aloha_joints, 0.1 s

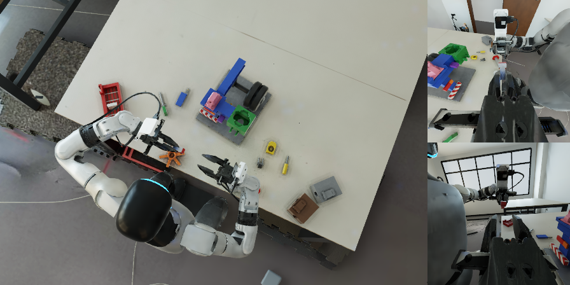R joints -12 -39 7 -12 61 11 70, 214 -50 218, 0 95 31, 99 4 -12, 31. L joints -50 84 -36 -24 -83 25 -51, 214 44 236, -1 -95 -31, -99 -4 13, 9. Camera 27 -169 1398, 21 9 -97, 41 -91 0
[-0.866, 1.467, -0.627, -0.417, -1.453, 0.431, -0.896, 0.11, -0.203, -0.676, 0.128, -0.216, 1.061, 0.200, 1.218, 0.37]

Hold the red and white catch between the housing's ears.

[-0.866, 1.467, -0.627, -0.417, -1.453, 0.431, -0.896, 0.00, -0.218, -0.660, 0.153, -0.257, 1.054, 0.217, 1.157, 0.37]
